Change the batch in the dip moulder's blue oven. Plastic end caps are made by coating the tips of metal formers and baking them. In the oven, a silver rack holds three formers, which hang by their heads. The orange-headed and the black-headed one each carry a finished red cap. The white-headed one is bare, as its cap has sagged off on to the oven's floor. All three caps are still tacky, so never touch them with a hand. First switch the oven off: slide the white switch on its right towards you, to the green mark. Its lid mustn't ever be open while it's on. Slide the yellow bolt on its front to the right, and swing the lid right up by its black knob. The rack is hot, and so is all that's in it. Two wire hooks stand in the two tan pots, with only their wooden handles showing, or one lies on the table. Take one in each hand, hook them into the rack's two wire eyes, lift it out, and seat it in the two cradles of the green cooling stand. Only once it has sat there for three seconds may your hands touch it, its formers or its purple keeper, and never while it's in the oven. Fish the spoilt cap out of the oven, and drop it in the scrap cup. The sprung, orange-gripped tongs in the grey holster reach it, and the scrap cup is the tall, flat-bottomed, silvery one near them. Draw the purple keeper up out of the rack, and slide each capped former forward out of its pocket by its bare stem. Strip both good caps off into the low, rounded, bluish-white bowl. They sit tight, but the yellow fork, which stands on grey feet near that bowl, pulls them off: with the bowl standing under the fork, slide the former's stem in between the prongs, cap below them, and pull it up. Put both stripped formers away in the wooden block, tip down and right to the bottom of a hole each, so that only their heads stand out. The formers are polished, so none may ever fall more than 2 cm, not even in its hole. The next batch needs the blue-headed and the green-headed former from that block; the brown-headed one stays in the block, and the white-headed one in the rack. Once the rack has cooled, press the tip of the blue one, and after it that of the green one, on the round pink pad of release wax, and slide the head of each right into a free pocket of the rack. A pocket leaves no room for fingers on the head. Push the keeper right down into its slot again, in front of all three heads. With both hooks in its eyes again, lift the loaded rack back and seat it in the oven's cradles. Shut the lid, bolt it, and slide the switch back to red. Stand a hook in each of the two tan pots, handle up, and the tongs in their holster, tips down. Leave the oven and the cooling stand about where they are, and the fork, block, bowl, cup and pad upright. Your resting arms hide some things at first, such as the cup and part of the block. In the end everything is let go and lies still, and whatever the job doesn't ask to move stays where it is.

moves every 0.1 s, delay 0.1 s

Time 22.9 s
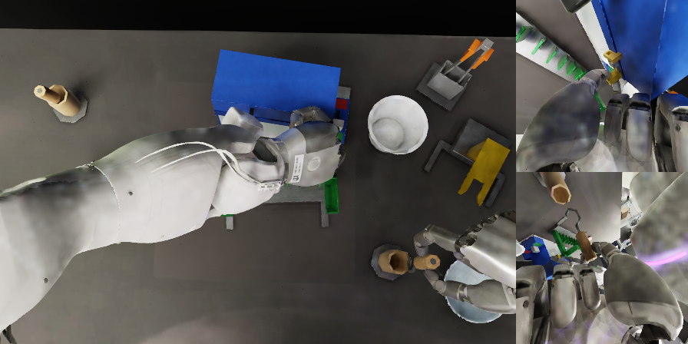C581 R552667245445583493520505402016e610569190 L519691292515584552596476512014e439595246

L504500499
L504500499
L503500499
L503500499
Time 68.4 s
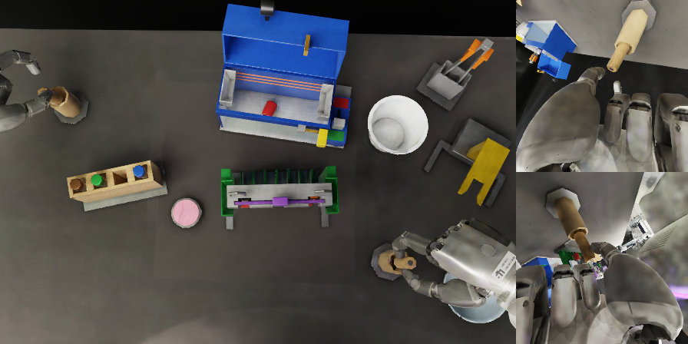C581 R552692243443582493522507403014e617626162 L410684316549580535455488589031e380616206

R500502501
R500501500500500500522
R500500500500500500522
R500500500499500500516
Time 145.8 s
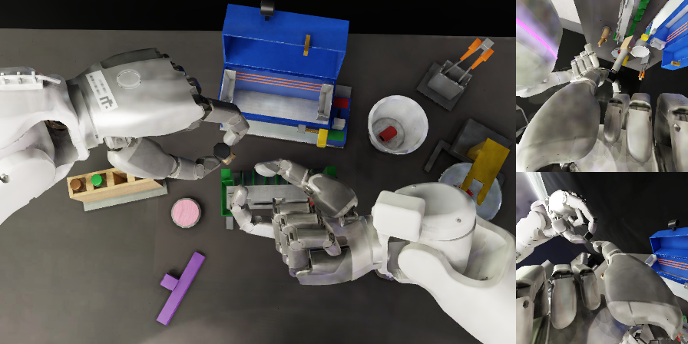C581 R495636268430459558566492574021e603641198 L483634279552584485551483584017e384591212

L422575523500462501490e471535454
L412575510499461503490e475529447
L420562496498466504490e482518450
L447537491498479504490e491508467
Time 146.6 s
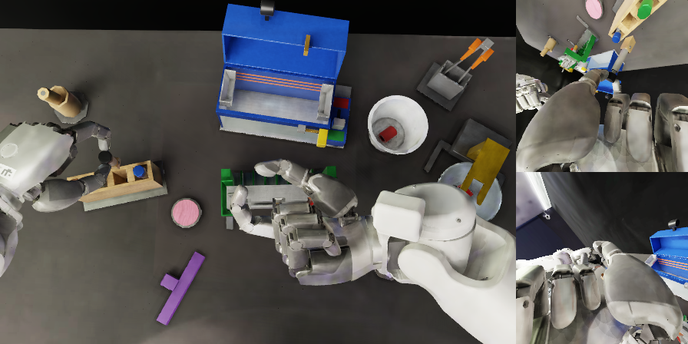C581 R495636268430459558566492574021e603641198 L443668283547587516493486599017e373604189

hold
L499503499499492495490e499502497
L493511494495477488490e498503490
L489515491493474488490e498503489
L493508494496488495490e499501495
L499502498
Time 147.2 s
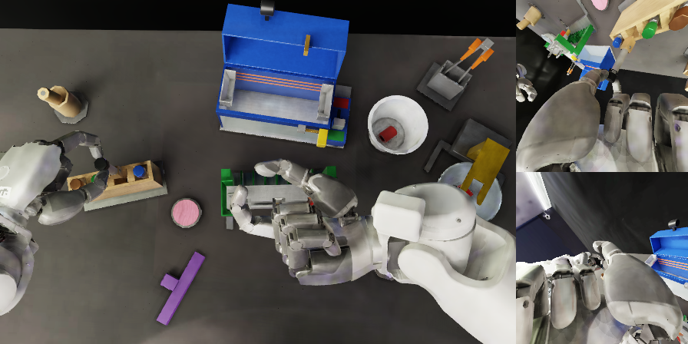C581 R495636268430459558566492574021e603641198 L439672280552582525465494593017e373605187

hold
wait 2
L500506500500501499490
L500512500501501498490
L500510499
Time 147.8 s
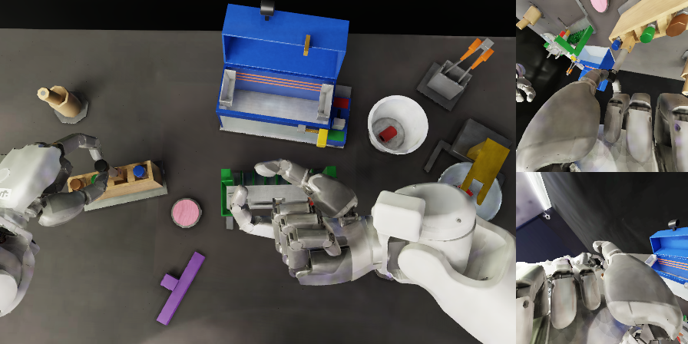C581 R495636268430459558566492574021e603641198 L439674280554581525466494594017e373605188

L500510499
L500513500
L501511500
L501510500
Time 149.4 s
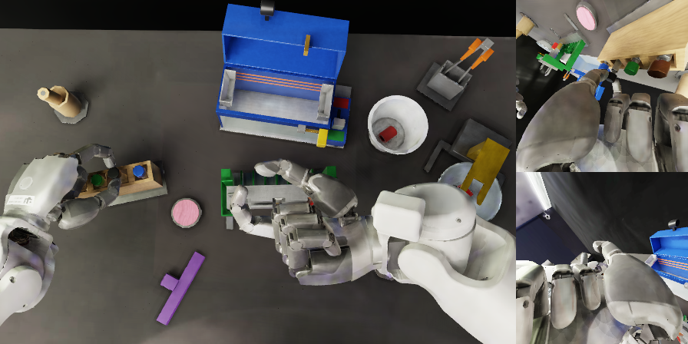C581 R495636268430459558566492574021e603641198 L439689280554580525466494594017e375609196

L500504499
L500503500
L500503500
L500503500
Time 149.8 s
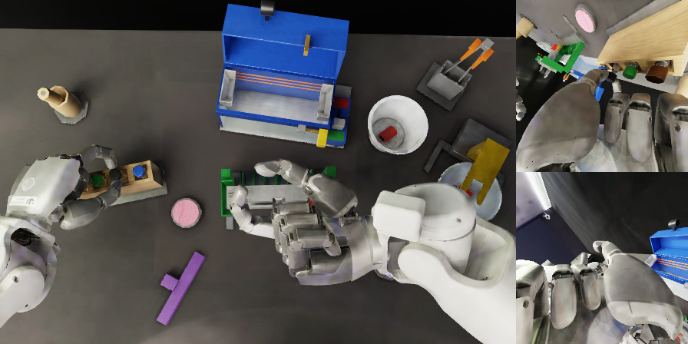C581 R495636268430459558566492574021e603641198 L439691280554580525466494594017e375609197

L500503500
L500504500
L500504500
L500503500
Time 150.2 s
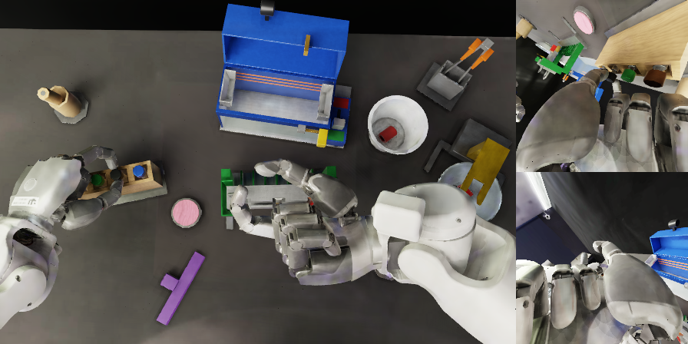C581 R495636268430459558566492574021e603641198 L439692280554580525466494594017e376610197

L500503500
L500504500
L500503500
hold
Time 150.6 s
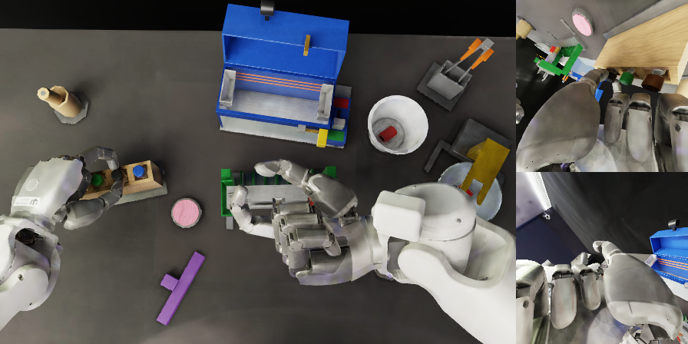C581 R495636268430459558566492574021e603641198 L439693280554580525466494594017e376610198

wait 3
L500501499500500500516
L500500499500500500516
L500500500500500500511
hold
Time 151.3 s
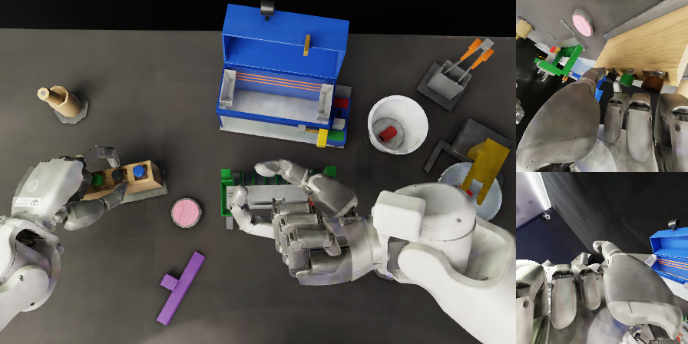C581 R495636268430459558566492574021e603641198 L439694280554580525466494594028e376610198

hold
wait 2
L500494500
L500488500
L499490500
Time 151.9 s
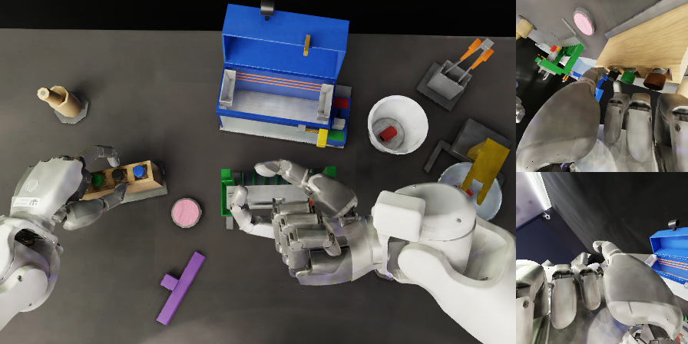C581 R495636268430459558566492574021e603641198 L440691280554580525466494594028e375609197

L500490500
L500488500
L499493501
L499498501
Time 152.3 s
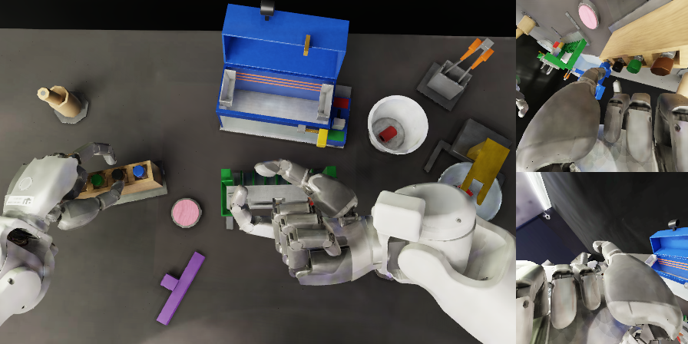C581 R495636268430459558566492574021e603641198 L440687280554580525466494594028e375608195

hold
hold
L505500502500506500500e501501503
L517501505500517501500e504505512
L525502505500524502500e507508517
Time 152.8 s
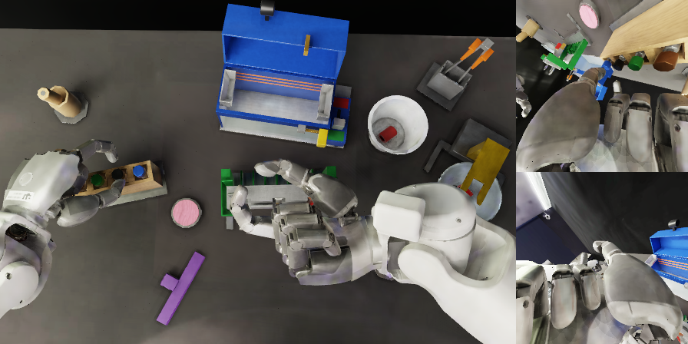C581 R495636268430459558566492574021e603641198 L443687282556581518478494597028e375609196

L520501502500520501500e506508514
L509501500499508500500e503504506
hold
hold
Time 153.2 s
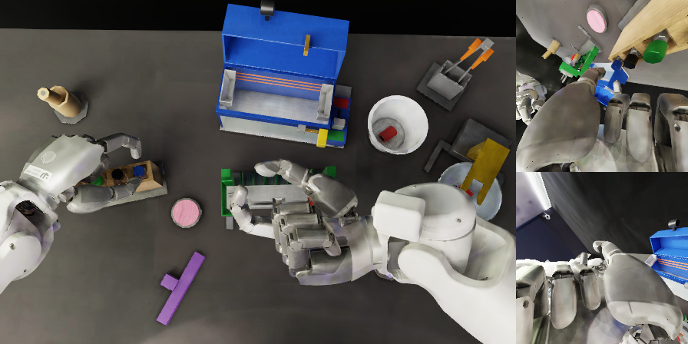C581 R495636268430459558566492574021e603641198 L448687282558581508495494600028e377611200

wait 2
L500504500
L499507500
L500507500
L500507500
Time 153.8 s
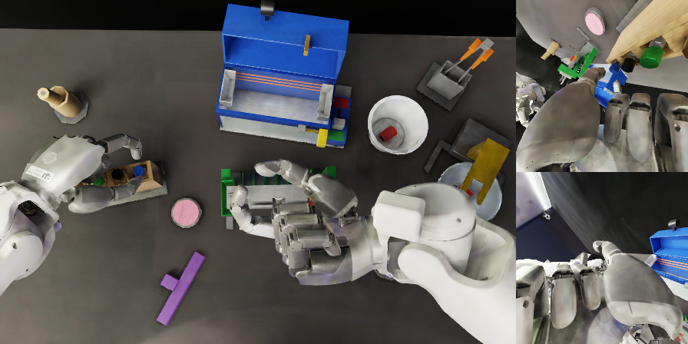C581 R495636268430459558566492574021e603641198 L448690282557581508495494600028e377612201

L500506500
L500504500
L500504500
L501504500
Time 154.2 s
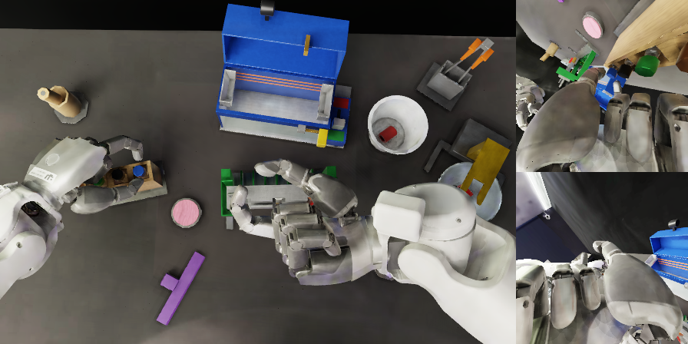C581 R495636268430459558566492574021e603641198 L448692282557581508495494600028e378612202

L501503500
L500503500
L500504500
L501502500
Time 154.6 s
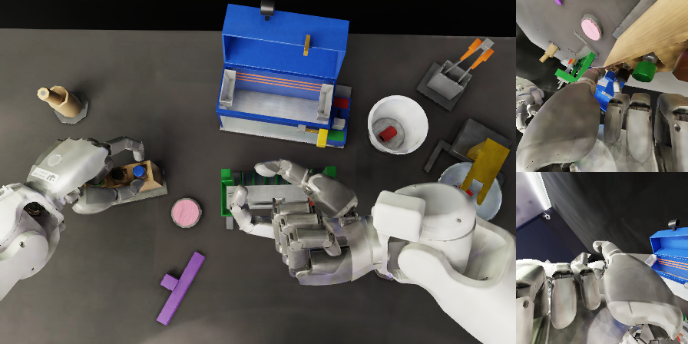C581 R495636268430459558566492574021e603641198 L448694282557581508495494600028e378613203

L501501500
hold
L500500500501500500470
L500500500501500500470
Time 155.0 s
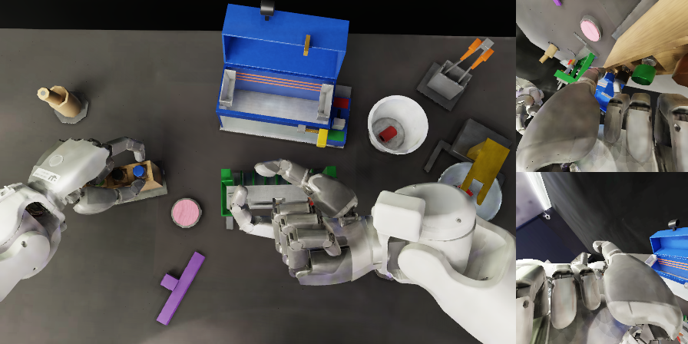C581 R495636268430459558566492574021e603641198 L448694282558581508495494600016e378613203

L500500500500500500486
L500500500500500500486
L500500500500500500486
L500494500
L500488500
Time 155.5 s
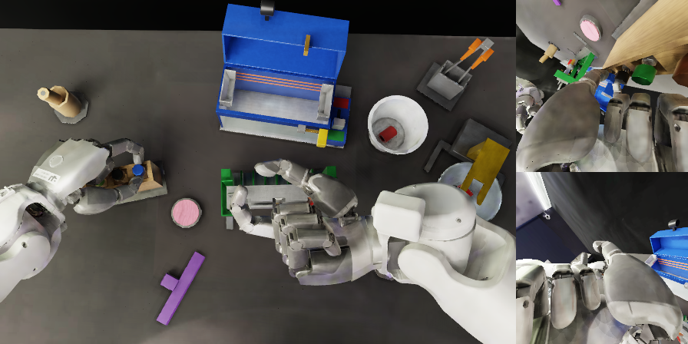C581 R495636268430459558566492574021e603641198 L448693282558581508495494600016e378613203

L499492501
L499498501
hold
hold
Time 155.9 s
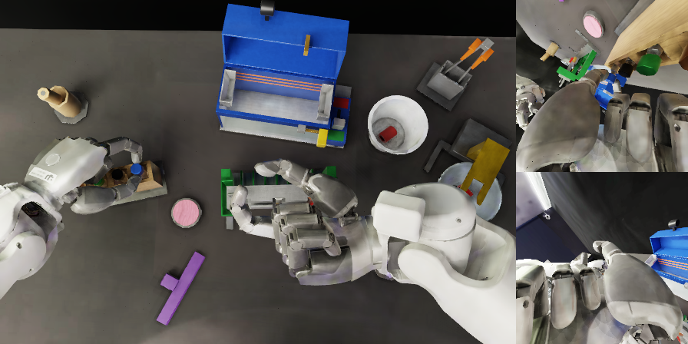C581 R495636268430459558566492574021e603641198 L448691282558581508495494600016e377612201

hold
L500494500
L500488500
L500486500
L500491500
L499491500
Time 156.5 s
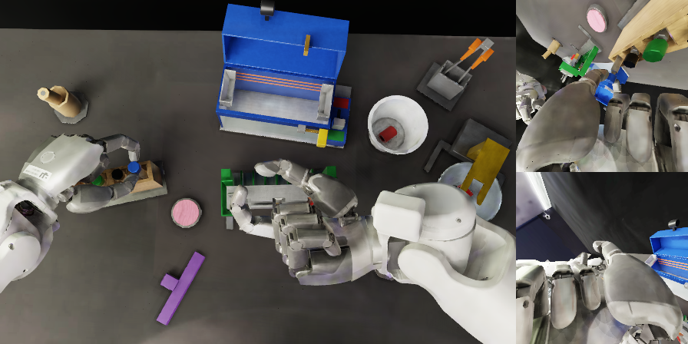C581 R495636268430459558566492574021e603641198 L448686282558581508495494600016e376610200

L500488500
L500486501
L500486500
L499486500
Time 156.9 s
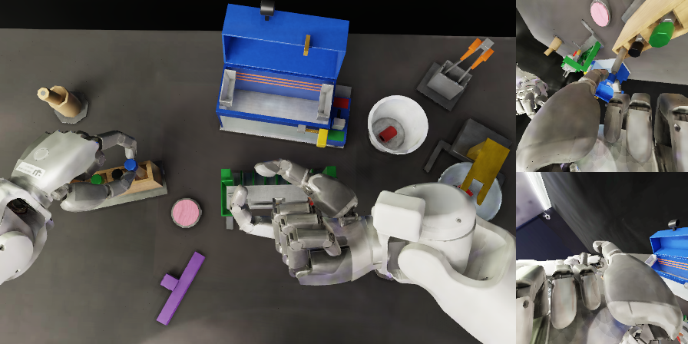C581 R495636268430459558566492574021e603641198 L448681282557581508495494600016e376609197

L499486500
L500487500
L500487500
L500486500
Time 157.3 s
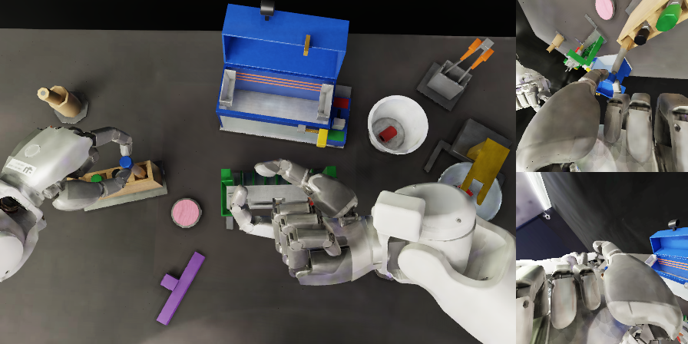C581 R495636268430459558566492574021e603641198 L448675282557581508495494600016e375607195

L500486500
L500488500
L500494501
hold
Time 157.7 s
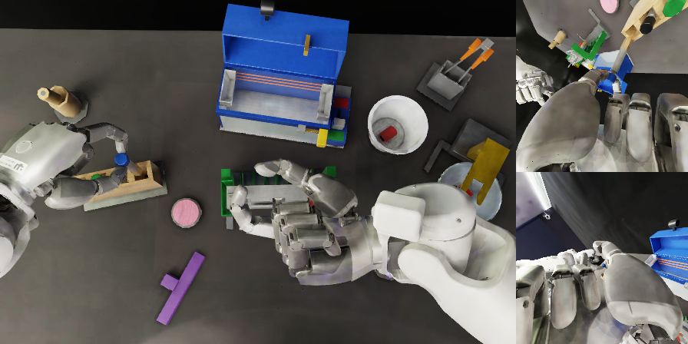C581 R495636268430459558566492574021e603641198 L448670282557581508495494600016e374606193

hold
hold
L508501493501501496490e500502498
L521503481503501490490e499505496
L521503479503501490490e499506495
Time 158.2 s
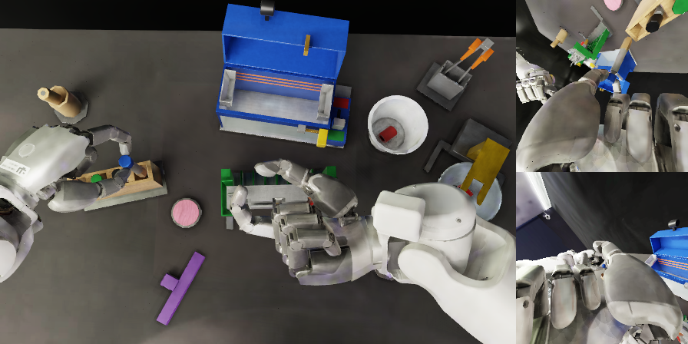C581 R495636268430459558566492574021e603641198 L452670279563577510495492600016e374607193

L509502490501500495490e500503498
L502501498
hold
hold
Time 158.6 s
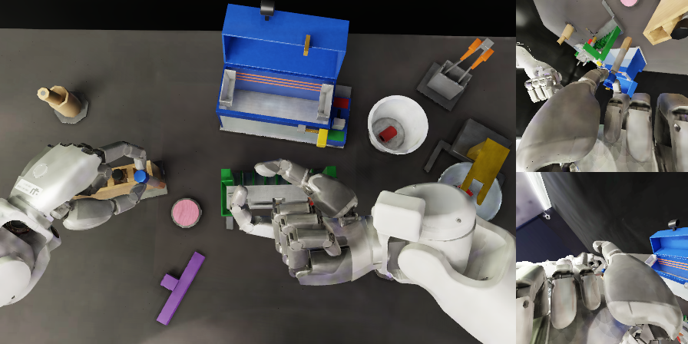C581 R495636268430459558566492574021e603641198 L455671276567574510495491599016e374609193

hold
L510520492499502504490e503505509
L527554474497505511490e509514524
L530555468498505511490e511515526
L516523483499503505490e505507512
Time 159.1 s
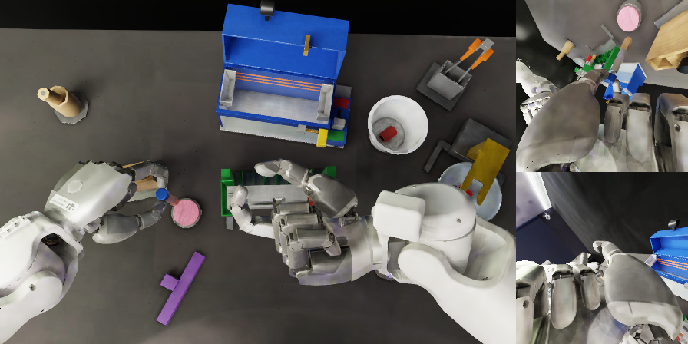C581 R495636268430459558566492574021e603641198 L463688268558582505500493600016e376611198

L504503497
hold
hold
hold
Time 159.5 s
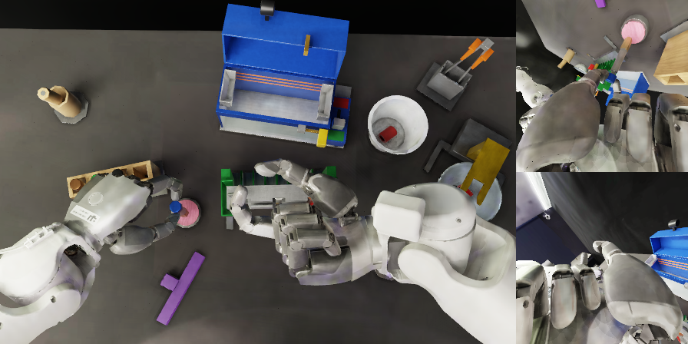C581 R495636268430459558566492574021e603641198 L464688267557582504501494600016e377613200

L500504500
L500507500501500499490
L500505500
L500504499
L500505499
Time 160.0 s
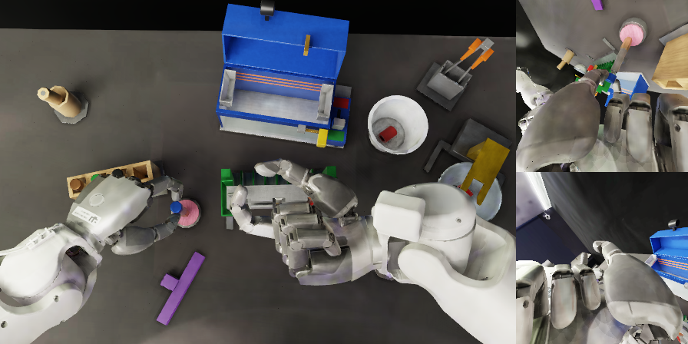C581 R495636268430459558566492574021e603641198 L464691267558582505501493600016e377613201

L500504500
L500503500
L500503500501500500490
L500503499
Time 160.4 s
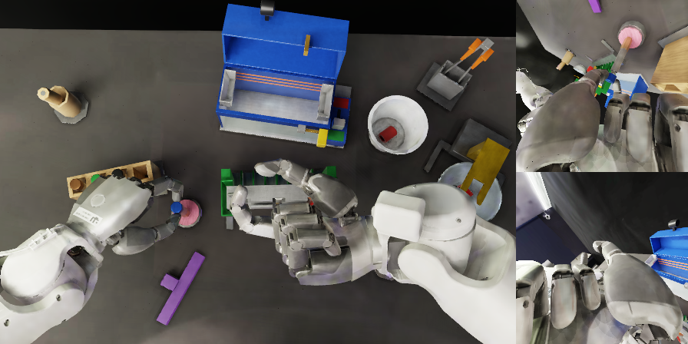C581 R495636268430459558566492574021e603641198 L464692267558581506501492600016e378614201

L500503499
L499503499
L499503499
L499503499
L499503499
L499503499
L498503498
L498497498
L498491499
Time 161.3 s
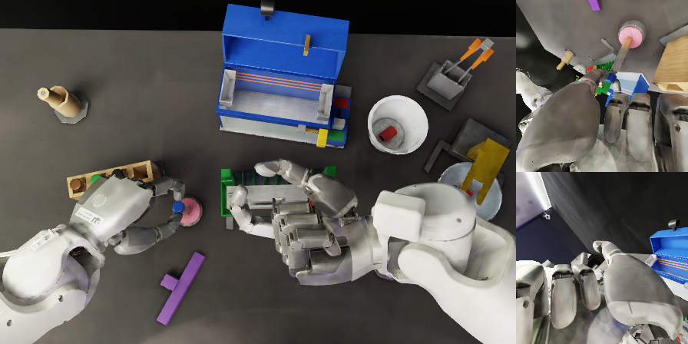C581 R495636268430459558566492574021e603641198 L464692267558581506501492600016e378614201

L499486500
L500490500
L500497501
L499499501
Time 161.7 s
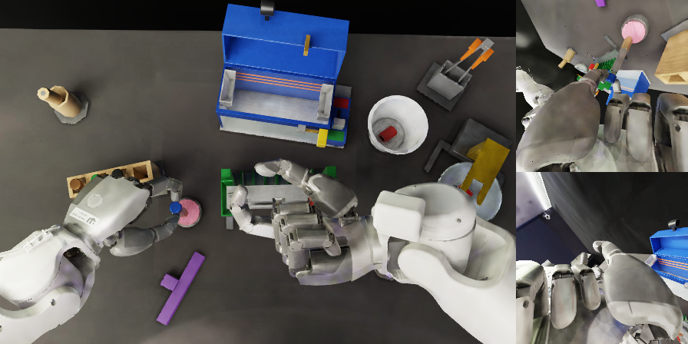C581 R495636268430459558566492574021e603641198 L464688267558582506501492600016e377612199

L499500500
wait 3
L505485507502501499490e500498500
L516448522507505497490e499492501
L526409531512509495490e499486501
L529391524514511496490e498484500
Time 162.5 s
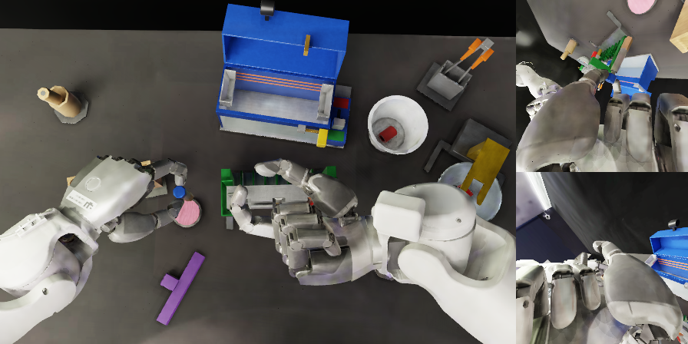C581 R495636268430459558566492574021e603641198 L471666275562578509508482598016e376609199

L524400509514511498490e498485499
L514434500510508499490e499490498
L505475499504503499490e500496499
L501496500
